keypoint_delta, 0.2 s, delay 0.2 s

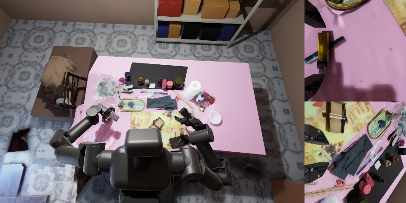R 209 1102 282, -36 80 47, 70 -10 71, 42. L -369 1283 305, 0 100 0, -48 0 -88, 101. Camera 1295, 0 94 33, 100 0 0

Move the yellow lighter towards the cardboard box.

R412534509535529431503535444 L501507500498500496502500504
